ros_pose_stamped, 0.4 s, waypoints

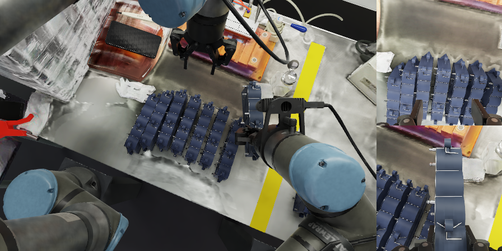R 334 -98 175, 39 16 -91, 39 -92 1, 35. L 417 87 217, -21 -3 -98, 17 -99 0, 62. Camera 153 11 756, 21 8 -97, 38 -93 0
right_pose: {position: {x: 0.3342, y: -0.0983, z: 0.1747}, orientation: {x: -0.957, y: -0.196, z: -0.210, w: 0.040}}
right_gripper: {position: 0.0350}
left_pose: {position: {x: 0.4172, y: 0.0870, z: 0.2171}, orientation: {x: 0.991, y: 0.084, z: -0.106, w: 0.008}}
left_gripper: {position: 0.0618}

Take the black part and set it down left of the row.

right_pose: {position: {x: 0.3597, y: 0.0106, z: 0.1686}, orientation: {x: -0.958, y: -0.191, z: -0.210, w: 0.039}}
right_gripper: {position: 0.0004}
left_pose: {position: {x: 0.4213, y: 0.0780, z: 0.2154}, orientation: {x: 0.988, y: 0.109, z: -0.106, w: 0.011}}
left_gripper: {position: 0.0617}
